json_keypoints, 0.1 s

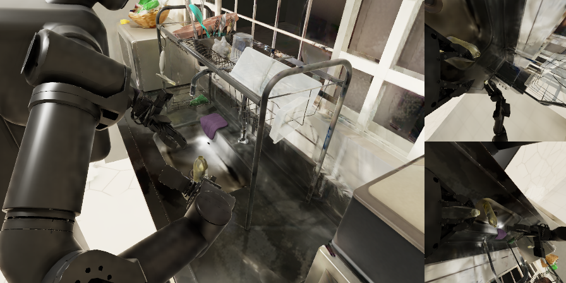R 257 -134 135, 30 70 -65, 70 30 64, 25. L 259 95 150, 26 -92 -28, -78 -38 50, 53. Camera 16 -685 768, 35 72 -59, 90 -44 0
{"right": {"points": [221.0, -218.0, 212.7, 240.8, -140.3, 120.8, 272.2, -127.1, 149.5]}, "left": {"points": [227.1, 205.7, 184.0, 230.5, 81.4, 168.3, 287.3, 108.7, 132.1]}}

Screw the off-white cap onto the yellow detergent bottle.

{"right": {"points": [230.0, -190.2, 203.3, 256.5, -91.0, 140.3, 270.4, -87.8, 154.3]}, "left": {"points": [232.8, 189.7, 196.7, 232.0, 65.9, 185.1, 281.0, 85.9, 148.2]}}
